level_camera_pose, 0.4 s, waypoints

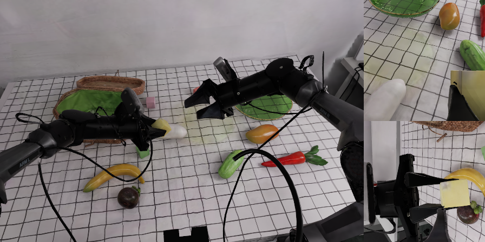R 31 454 434, -85 52 5, 52 84 12, 57. L -68 508 411, 79 49 37, 44 -3 -90, 28. Camera 715, -1 76 65, 100 1 0
R508613358415552505552584512057 L483627353579549537544497410028

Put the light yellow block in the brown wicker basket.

R508614358415552506553584511058 L457625373556572541571483432000
